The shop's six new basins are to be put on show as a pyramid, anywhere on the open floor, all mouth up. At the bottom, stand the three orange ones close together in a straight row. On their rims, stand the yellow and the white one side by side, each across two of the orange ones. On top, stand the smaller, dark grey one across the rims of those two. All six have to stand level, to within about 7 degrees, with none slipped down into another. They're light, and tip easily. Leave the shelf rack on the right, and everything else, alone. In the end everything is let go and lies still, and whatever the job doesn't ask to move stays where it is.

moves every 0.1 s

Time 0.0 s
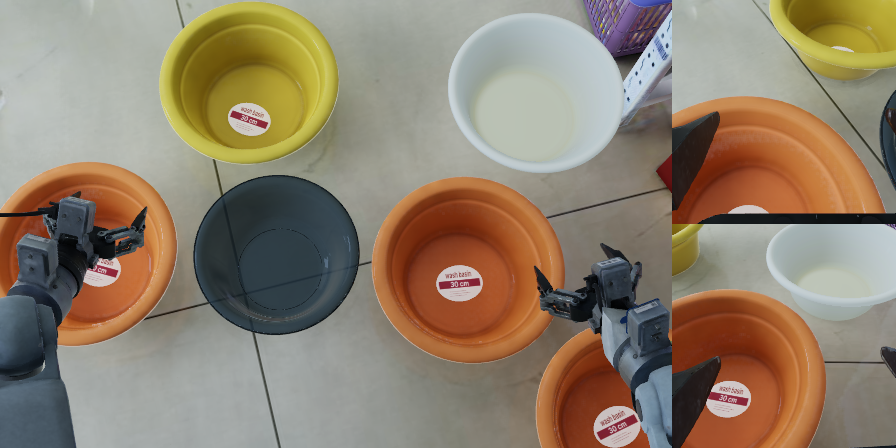C572 R584803337476558578595497531101e609737193 L421804360520558579597498477102e428759212

R500508509495496501479 L496504490499505504488
R501515518490492502479 L492507479497510508488
R505516524488489502466 L489510473496512511479
R504518522486488502477 L492509474497513512485
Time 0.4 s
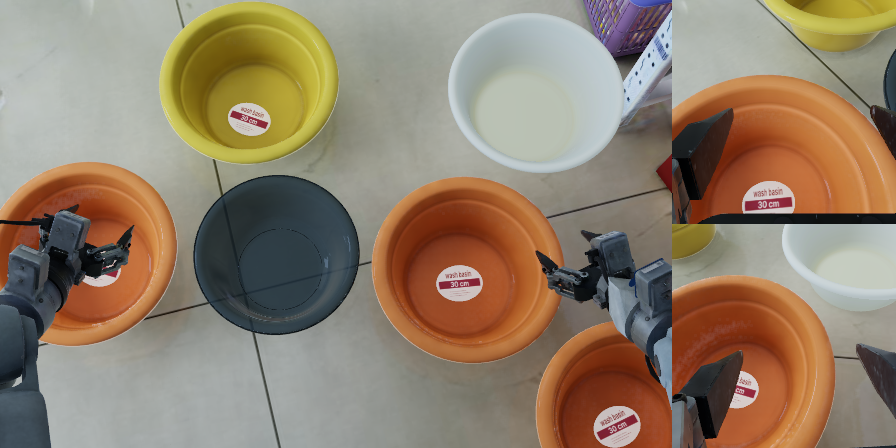C572 R583808344465567565590506543070e616737207 L418807352523563574593508465083e419755208

R505518520485489501479 L493509476496514512480
R505517520486489502489e525485562 L493509477496514511487
R505517520486489502494e521483565 L493507478497514511482
R508519518485489501500 L494509477496514511488
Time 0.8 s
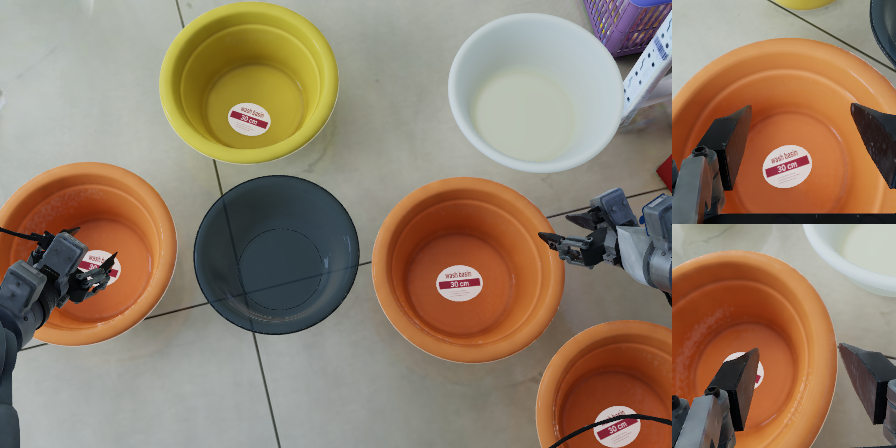C572 R582814351453577543581519556055e624733232 L415810343526571566582520446062e408748204

R505519519485489502500 L494508479496514512490
R507519521485489502500 L493507480496514512500
R507520524486490502500 L495508479496514511500
R507520526487491502500 L494508479496514512500
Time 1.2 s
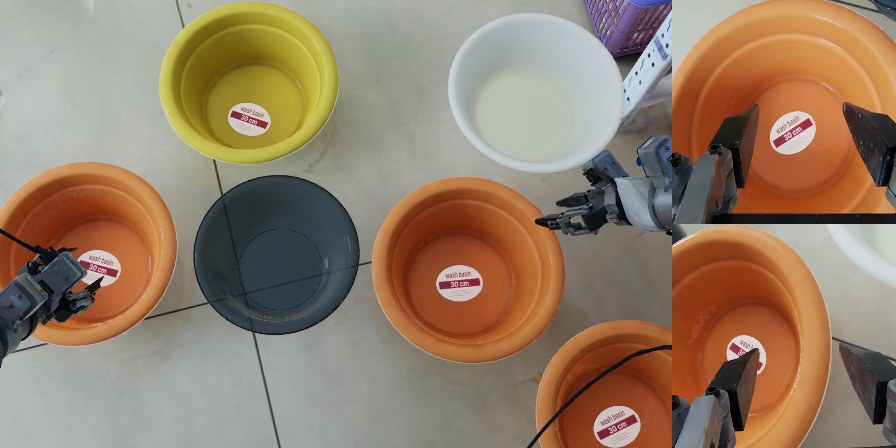C572 R581821358444581517569534564055e620731258 L411813335525578557566529430055e398741203

R508513516492496500500 L494508478496514512500
R515503509497502499500 L495507479496514511500
R500500500500500500500 L500500500500500500500
R500500500 L500500500500500500500
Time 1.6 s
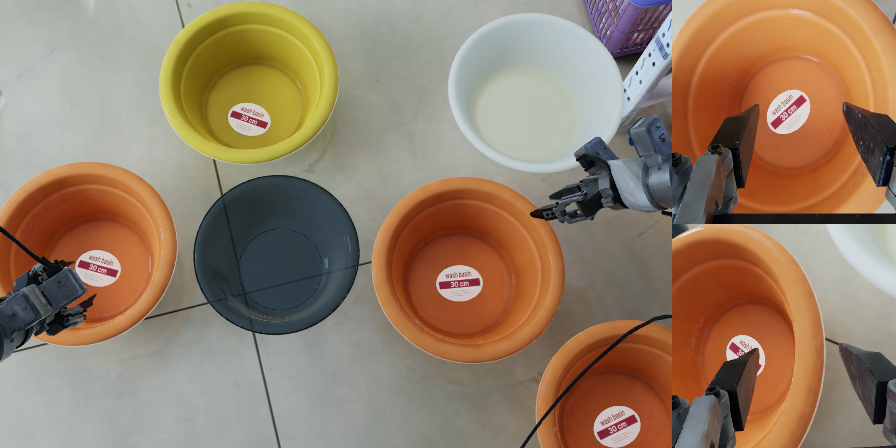C572 R581823362443581512567537565055e614730269 L410814331524582552555533423055e393736203

L499501497499503502500
L497501497
L501501499
hold
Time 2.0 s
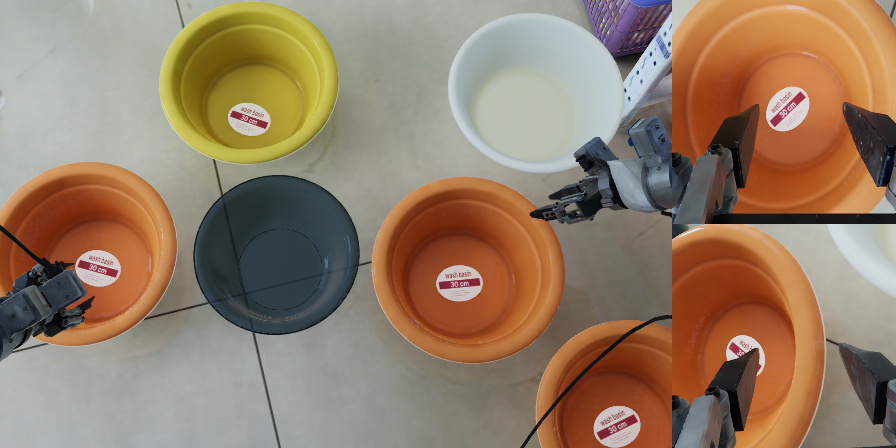C572 R581823362443581513567537565055e614730269 L409814330523583551553533422055e393736203

hold
hold
hold
hold
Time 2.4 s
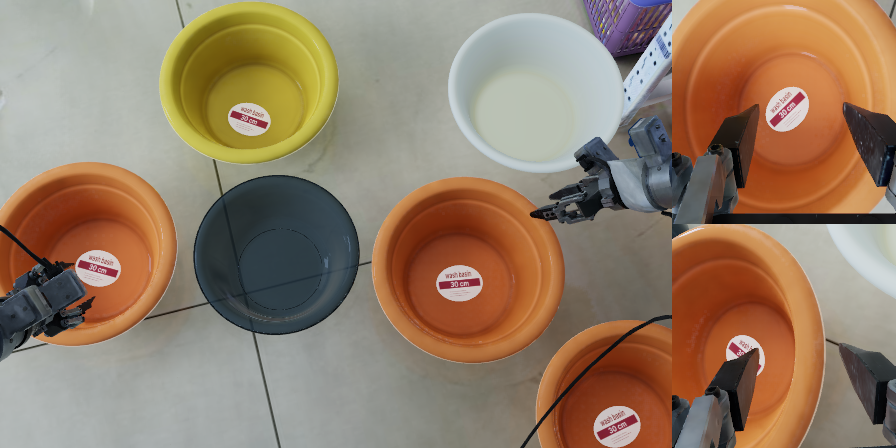C572 R581823362443581513567537565055e614730269 L410815330523583550553533422055e393736203

hold
hold
hold
hold
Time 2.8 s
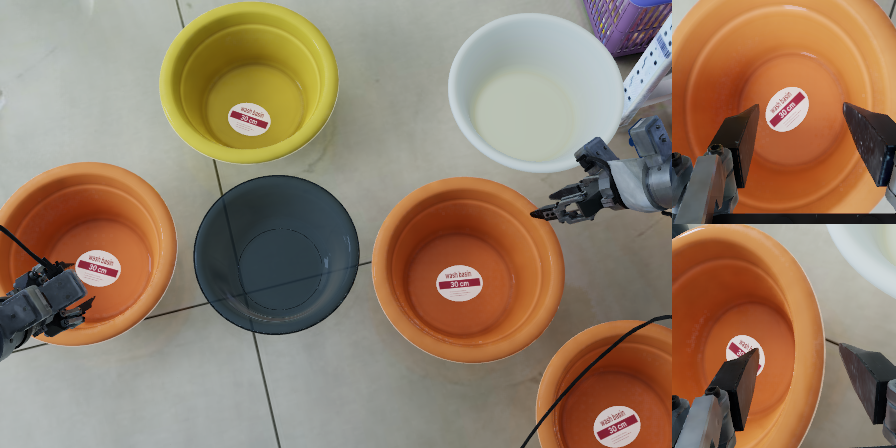C572 R581823362443581513567537565055e614730269 L410815330523583550553533422055e393736203

hold
hold
hold
R499500498 L497503491499504503500
R499500497500499499500 L494506482498508507500
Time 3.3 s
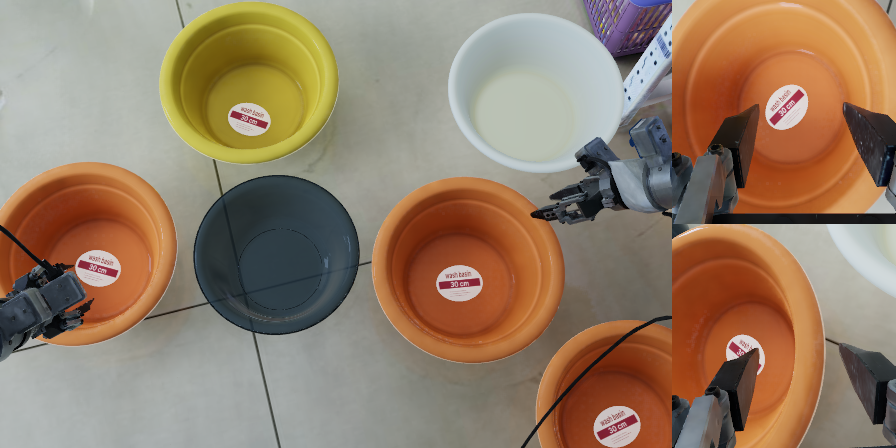C572 R581823361443581513567536565055e615730268 L409815328523584549549534420055e391734203

R497500494501498498500 L493508478497511509500
R496500492502497498500 L495508478497512509500
R495501487502495498500 L494507479497512510500
R494500485503495497500 L495507480496512510500
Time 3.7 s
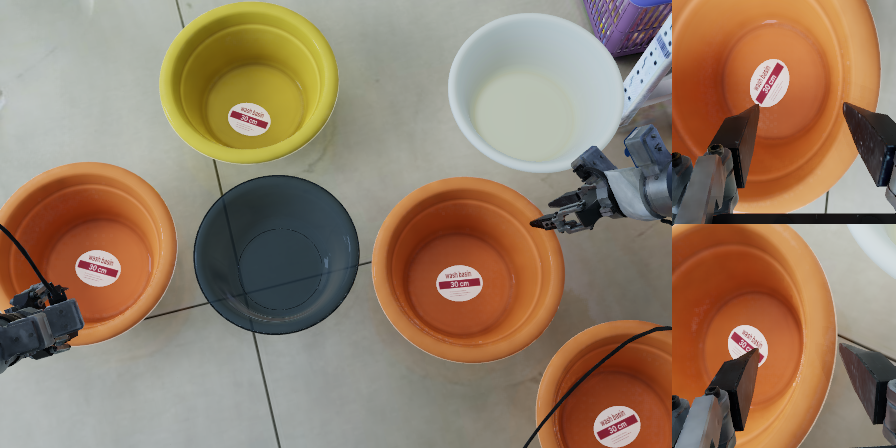C572 R581823357445583512565533569055e618730264 L406818320518589542529536411055e386728201

R491499479506491494500 L496507480496512509500
R487499471507488493500 L495507480497512509500
R484498469508485492500 L494508477497512509500
R484499469509484491500e520486477 L494508476497511509500
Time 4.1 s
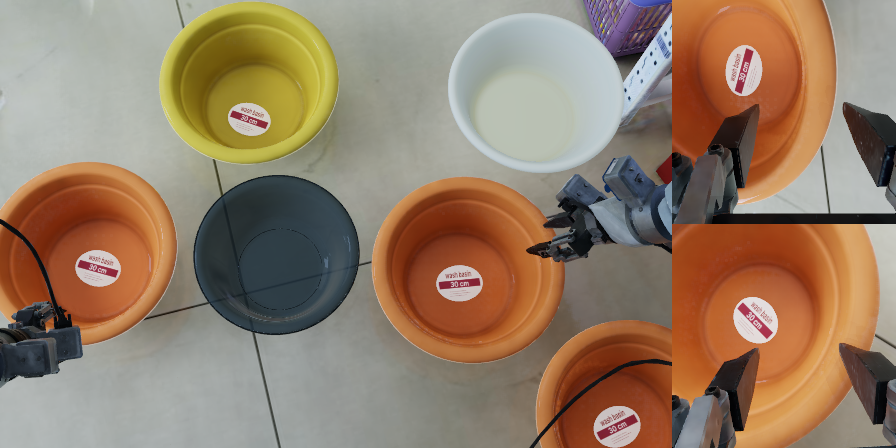C572 R578823347453587513556518581055e624727254 L403821312512593535509534406055e382721201

R485498470509484491500e519484479 L497505485498506505500
R485500468508484492500 L502502494
R484500469508484492500
R485500469508484491500
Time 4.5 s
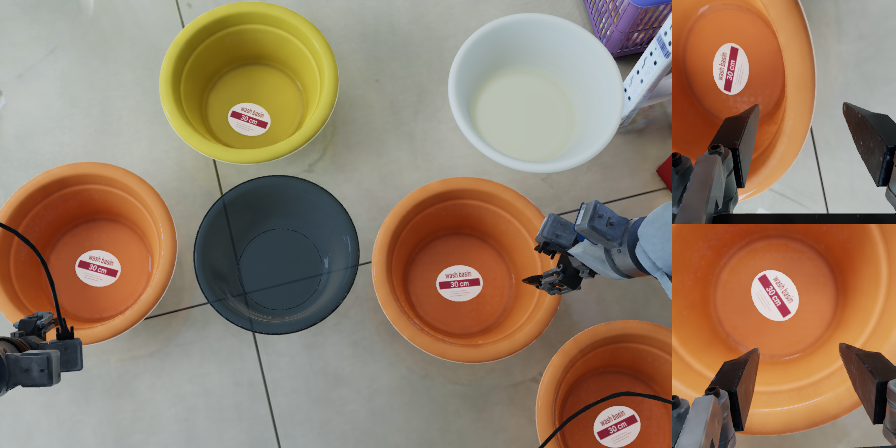C572 R575823336462591515538500592055e631721246 L403822309511594533505533406055e381719200

R485499470508484491500
R484499469508484492500
R485499469508484492500
R484500468508484492500
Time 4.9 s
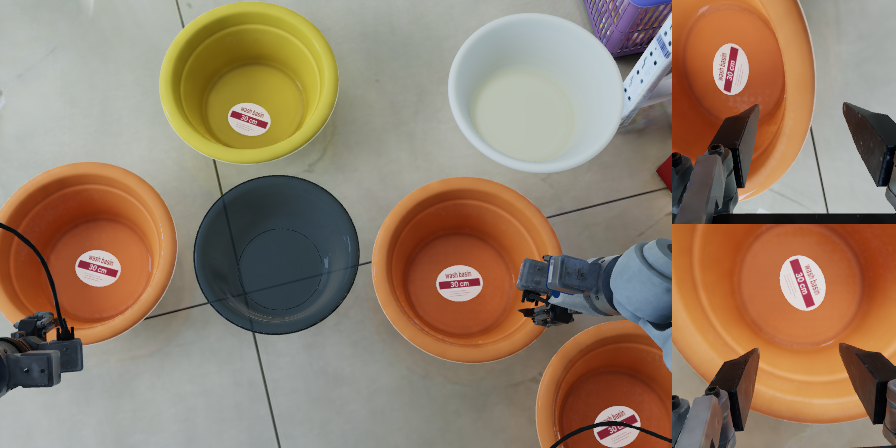C572 R572822326471594520516485597055e636715240 L403822309511594533505533406055e381719200

R484499468508484492500
R483499466508485492500
R484499468507487493500
R485500470505489495500
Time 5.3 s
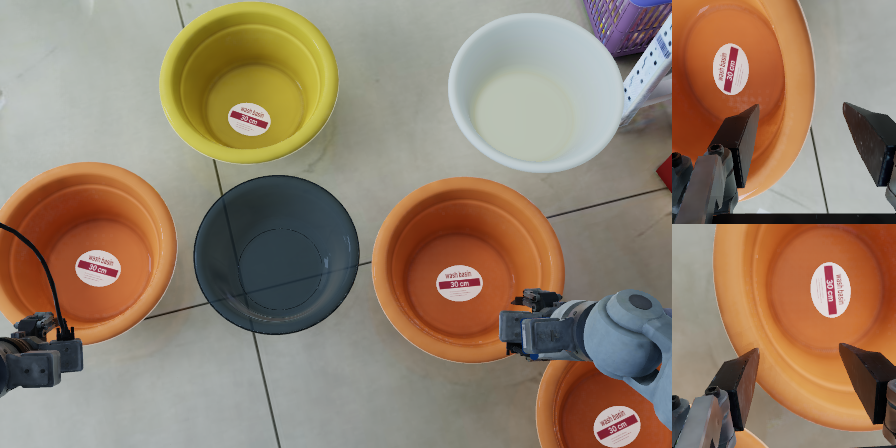C572 R568822315477594526495472596055e639710236 L403822309511594533505533406055e381719200

R489500477504491496500
R493500485502495498500
R494500488501497498500
R496500489502497497500
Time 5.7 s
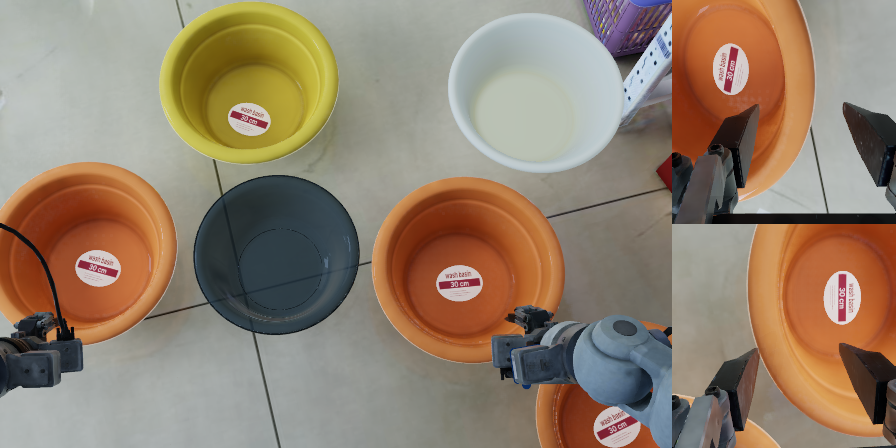C572 R566822310479594528486469594055e639708235 L403822309511594533505533406055e381719200

R494500488501497498500
R495500489501497499500
R496500491501497499500
R496501490501497499500
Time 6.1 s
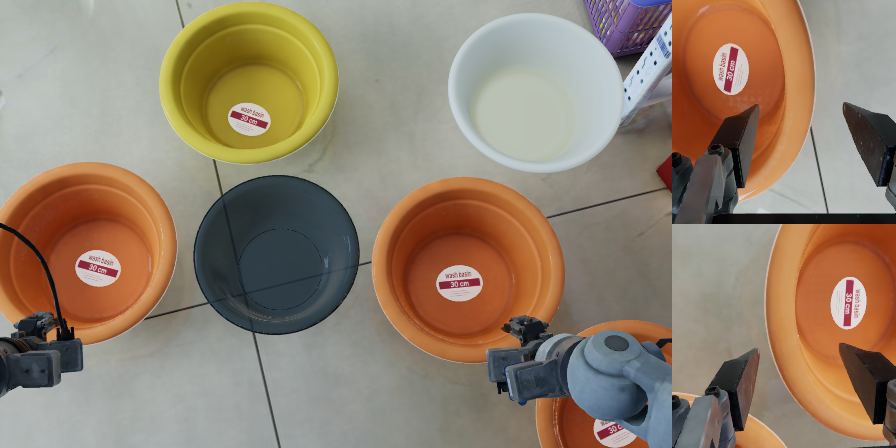C572 R565822306480594529482468593055e640707234 L403822309511594533505533406055e381719200

R495500490501497499500
R497501492e499502494
R497500495e499504494
R497500498
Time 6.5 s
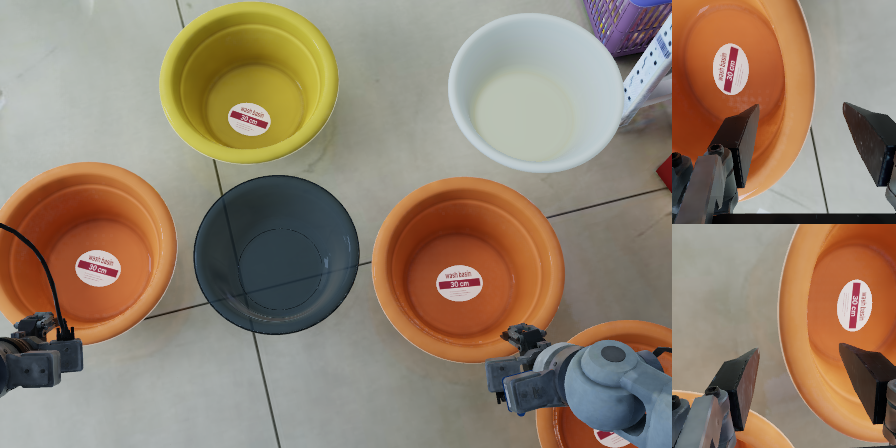C572 R565822304481594529480467592055e640707233 L403822309511594533505533406055e381719200

R497499499
R497500499
R497499500
R498500500
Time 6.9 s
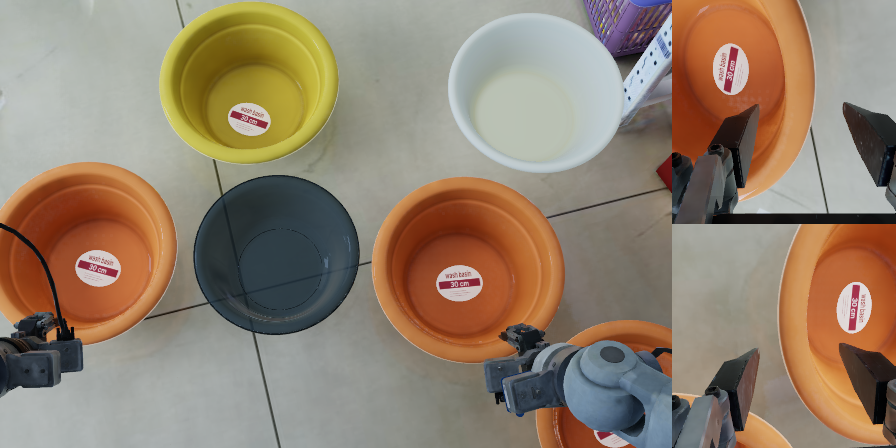C572 R564822304480594529480467592055e640707233 L403822309511594533505533406055e381719200

hold
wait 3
R498511503501500499500
R495522507
R495528506
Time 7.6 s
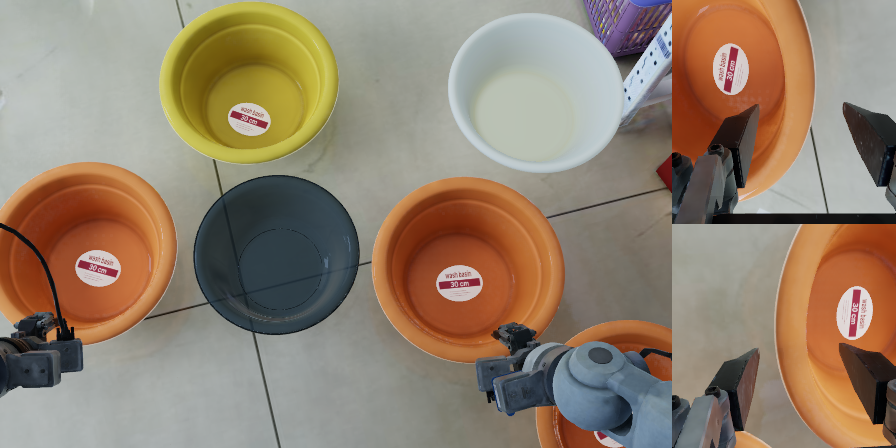C572 R562827306481593530479466592055e637713233 L403822309511594533505533406055e381719200

R498526507
R499520505
R499517504500500500493
R499514504500499500493
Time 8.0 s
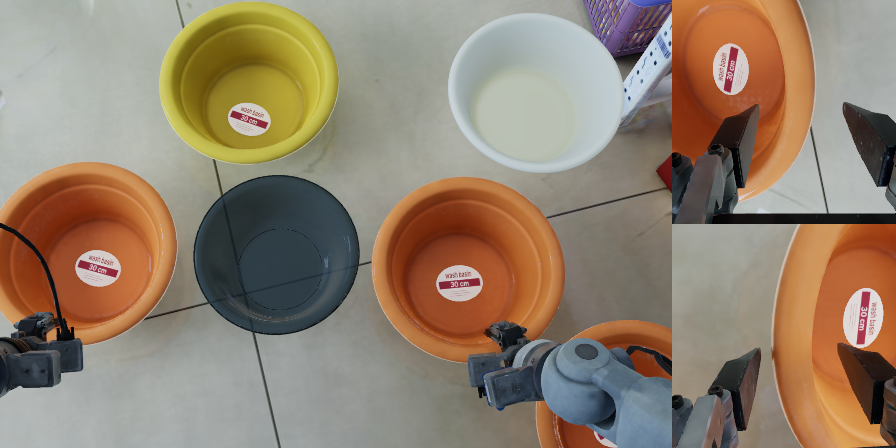C572 R560835308480593530479466592051e634719234 L403822309511594533505533406055e381719200

R500512503500500499495e493512497
R500510503e493511496
R500508501
R501508501500500500495
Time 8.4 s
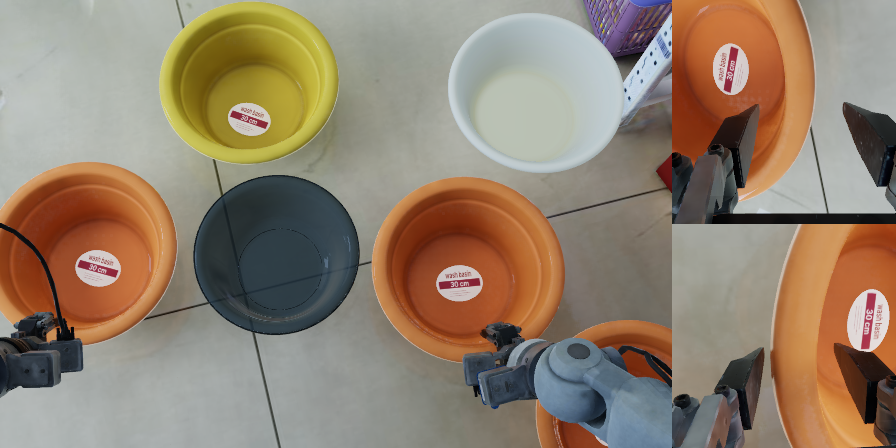C572 R560838309481593530479466592047e632723234 L403822309511594533505533406055e381719200

R501508502500500500495
R500508502
R500506502
R500503501500500500460
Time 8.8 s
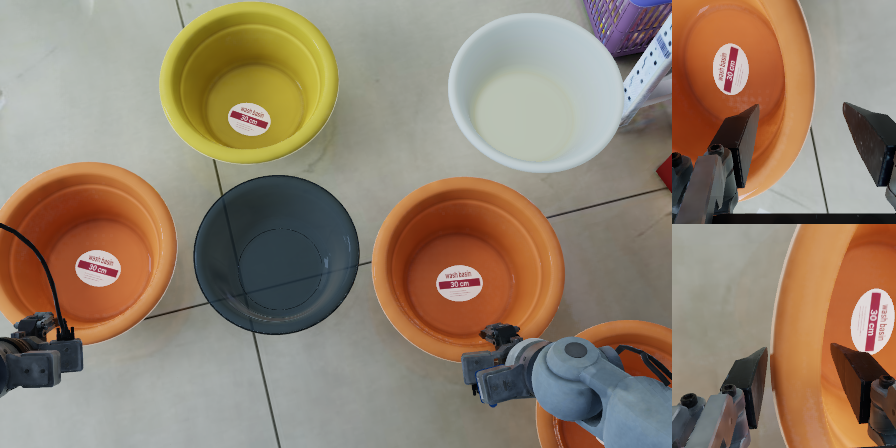C572 R560840310481593530479466592038e631724234 L403822309511594533505533406055e381719200

R500501500500500500460
R500501500500500500468
R500501500500500500478
R500501500500500500478
R501501500500500500478
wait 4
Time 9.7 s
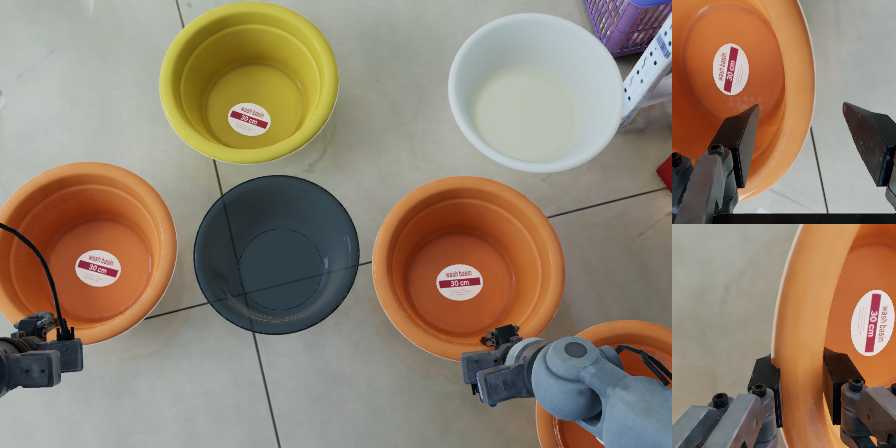C572 R559840310481593530479466592022e631724234 L403822309511594533505533406055e381719200

R500488493500498500490
R499475486500495500490
R497473477500491500490
R494476472500488501490
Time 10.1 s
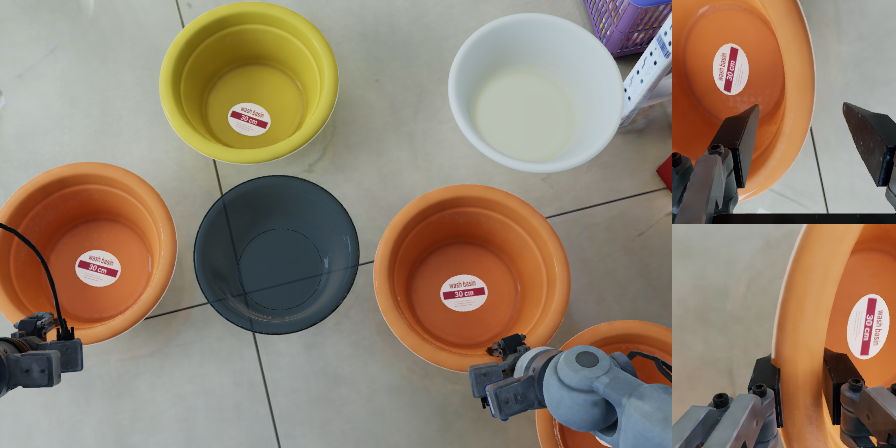C572 R561834305480594529473466590022e635718233 L403822309511594533505533406055e381719200

R496482469500486501490
R497484470500484501490
R497485470500483501490
R497486470500482501490
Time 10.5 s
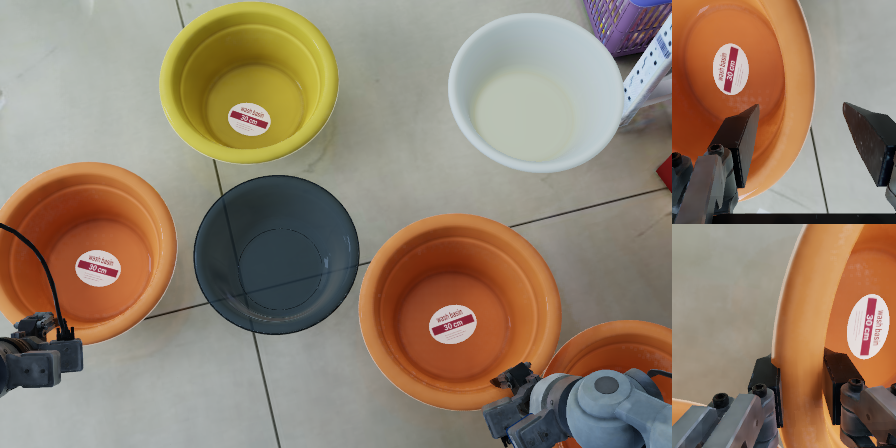C572 R561829293474594523454467582021e640706231 L403822309511594533505533406055e381719200

R497488469500482501490
R496490468500481500490
R495500472500484500490
R494507477500487501490
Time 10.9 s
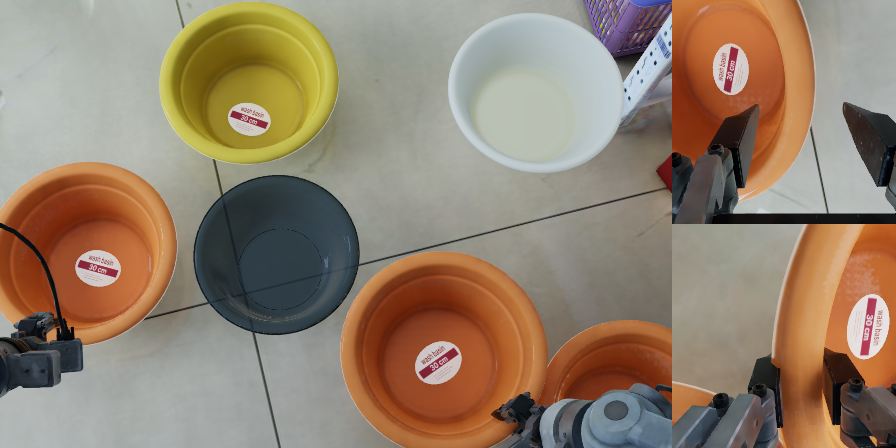C572 R561827280469594516433467566021e643698231 L403822309511594533505533406055e381719200

R496509482500490501490
R498506491500495501490
R497505494500497501490
R496506494500496500490
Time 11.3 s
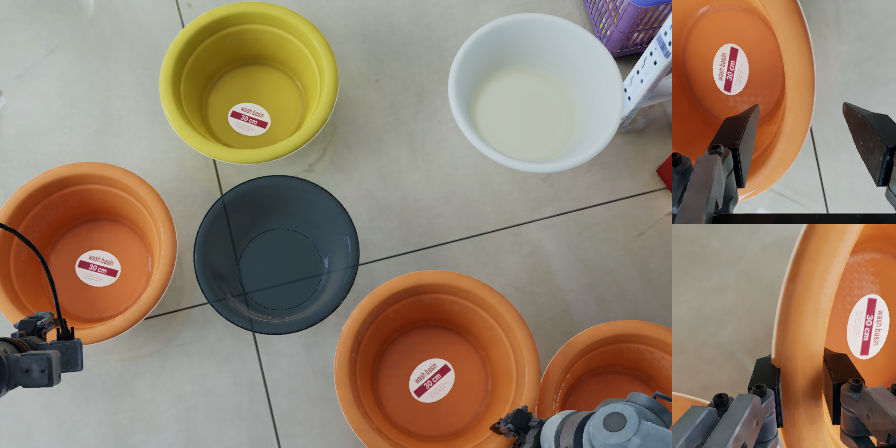C572 R561830276467594513428466561021e643699231 L403822309511594533505533406055e381719200

R496506493500496500490
R496505494
R497504495500498501490
R496504495500497501490
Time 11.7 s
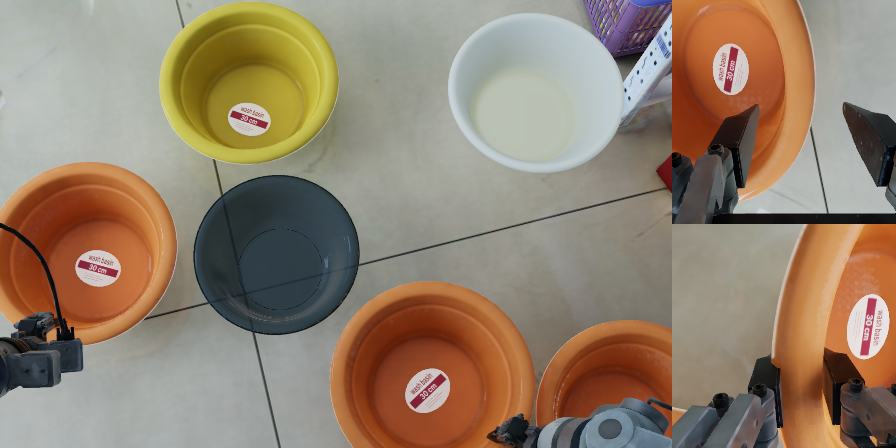C572 R560832274467594512426467558021e642701231 L403822309511594533505533406055e381719200

R497505495500497501490
R496503496
R497501498
R497499500
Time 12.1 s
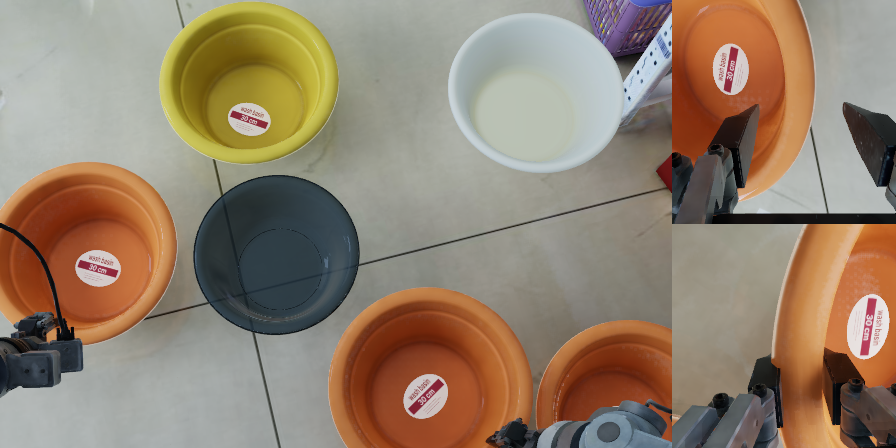C572 R560834272466594511425467557021e642701231 L403822309511594533505533406055e381719200

R497499500
R497498500
R497498500
R498499500
R498499500
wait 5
R498502500
R497505500
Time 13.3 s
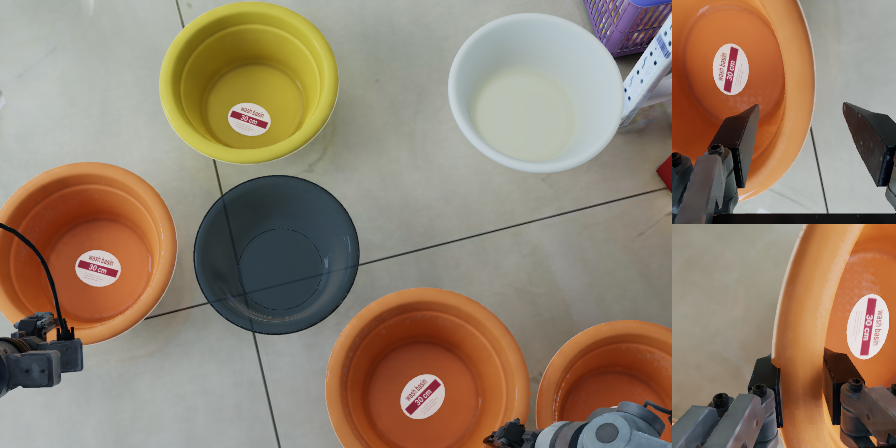C572 R558834272465593511425466556021e642702231 L403822309511594533505533406055e381719200

R497507499
R499508499
R499508499
R500507499
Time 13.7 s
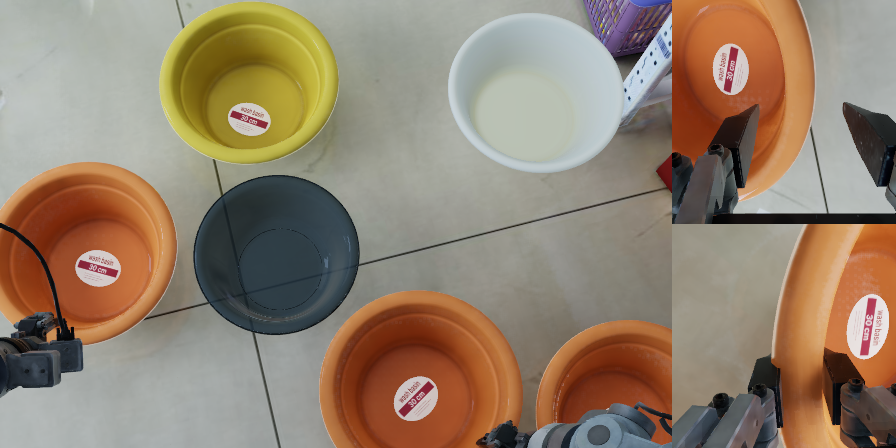C572 R557836272465593511425465556021e641705230 L403822309511594533505533406055e381719200

R501507500
R502508500
R503509500
R503507500
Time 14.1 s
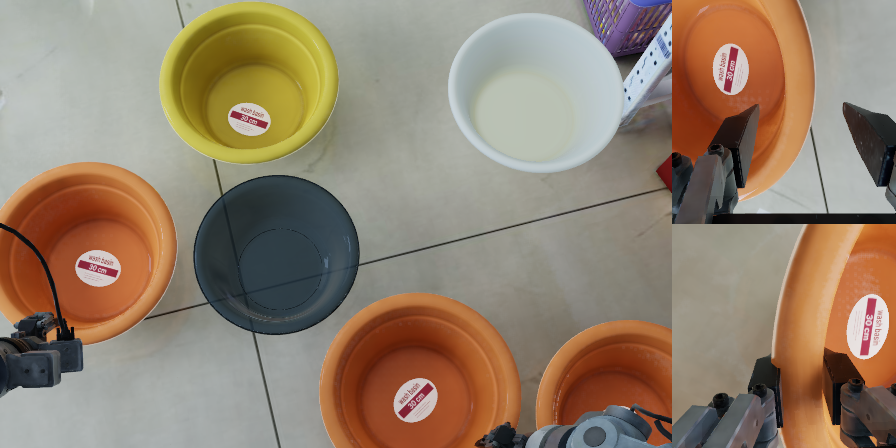C572 R557839272465593511425466556021e640707230 L403822309511594533505533406055e381719200

R502504501500500499534
R503502500500500499534
R503502500500500499529
R503502500500500499511
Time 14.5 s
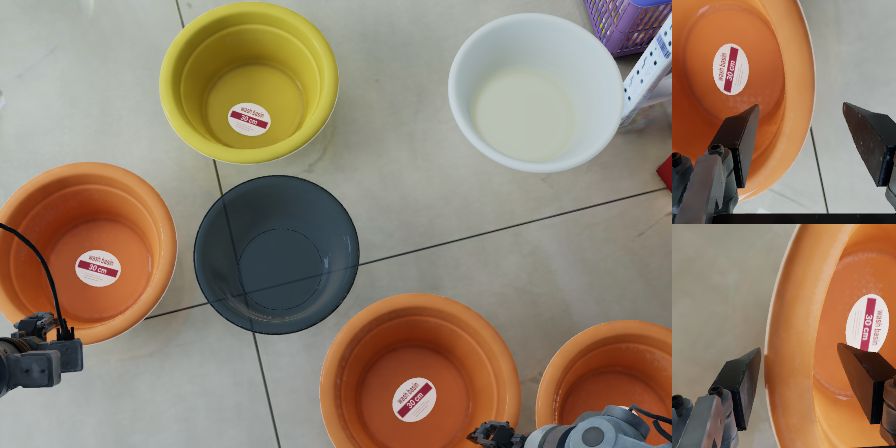C572 R556839272466593511425466556053e640708230 L403822309511594533505533406055e381719200

R503501500
R502501500
R502501500
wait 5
R505486499
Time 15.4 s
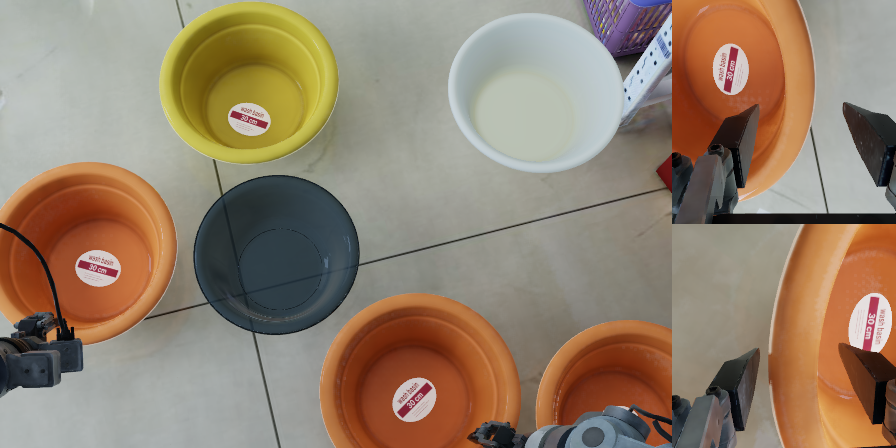C572 R557840272466593511424466556054e640708230 L403822309511594533505533406055e381719200

R510471497
R514460502501502500500
R514455509502504501500
R512467519503504501500
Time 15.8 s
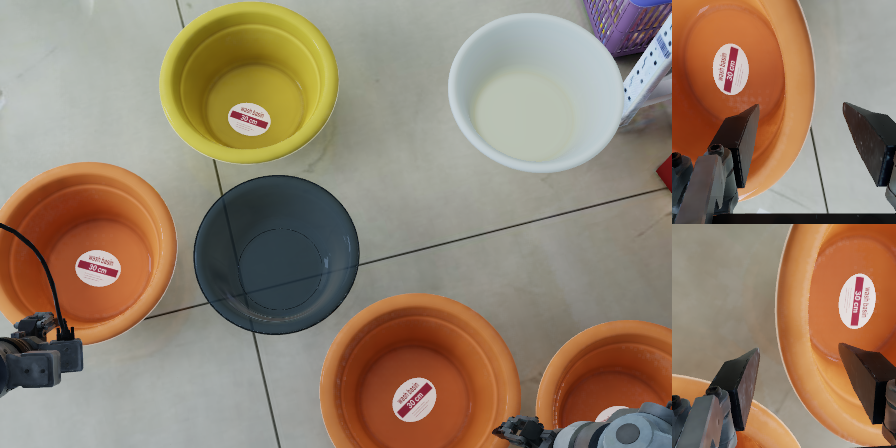C572 R565825273468594513426466559054e644691231 L403822309511594533505533406055e381719200

R508482525503504501500
R507491529503505501500
R509495532503505500500
R509498532503506500500
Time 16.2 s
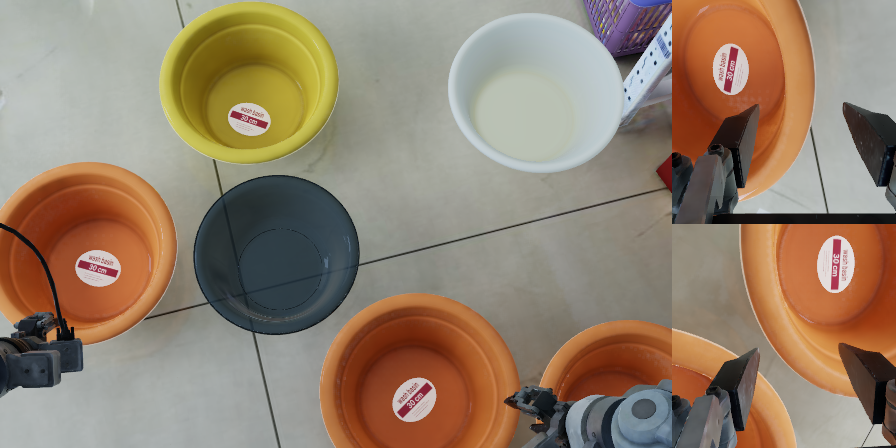C572 R568822283468593518430464562054e645688232 L403822309511594533505533406055e381719200

R508499533503506500500
R508499532503506500500
R509499533503507500500
R509500533503507500500
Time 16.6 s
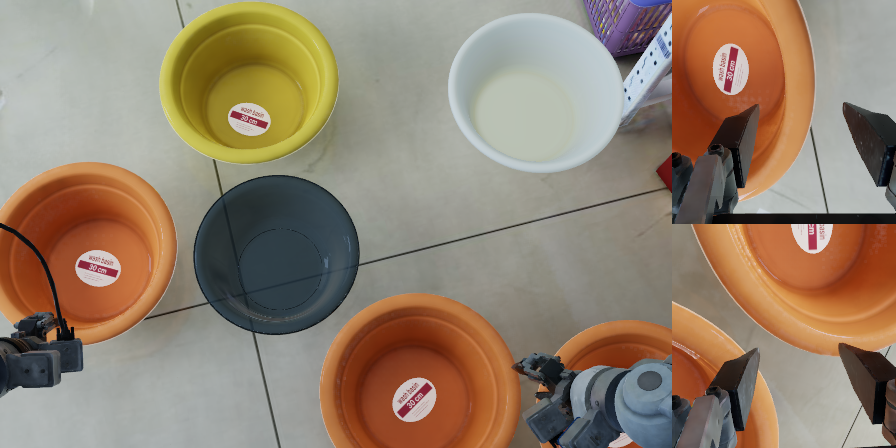C572 R571821295470592524436462567054e644691233 L403822309511594533505533406055e381719200

R509500533504507499500
R509499533504507499500
R508499532503507500500
R509499533504507500500
